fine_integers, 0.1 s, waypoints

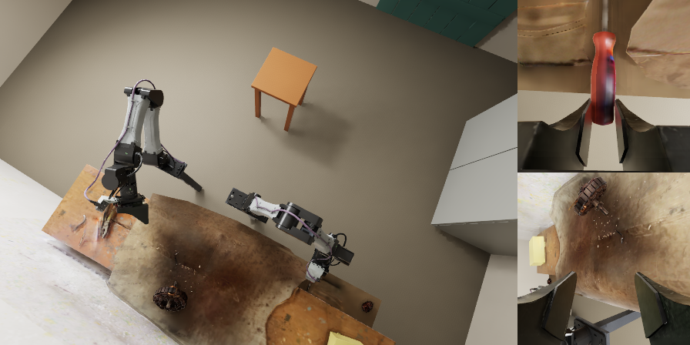R 243 -94 280, 80 42 -42, -4 -67 -74, 69. L 97 632 28, 64 16 -75, -2 -98 -21, 26. Camera 99 328 1278, -21 -11 -97, -45 89 0
24278,-9416,27981,-21182,5187,-10463,6903,9660,63238,2838,-27651,1305,-10004,2604

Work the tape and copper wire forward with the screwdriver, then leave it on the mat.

24425,-9343,27733,-21319,5215,-10497,6920,11819,64881,3810,-26922,1471,-9321,0
